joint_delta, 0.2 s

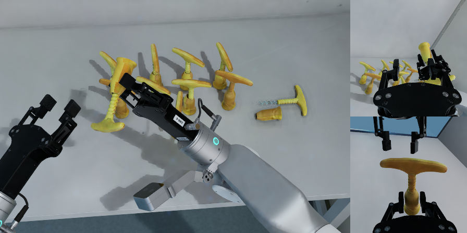R joints 52 16 -67 -56 -51 -22 -57, 544 69 314, 27 72 64, -40 -52 76, 28. L joints -3 47 9 -126 -77 12 9, 494 160 325, 87 -48 10, -47 -76 44, 47. Camera 149 1 870, 52 -1 -85, -1 -100 1

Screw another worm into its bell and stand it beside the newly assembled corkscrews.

R422519530442597514548472 L484531547526571542547501
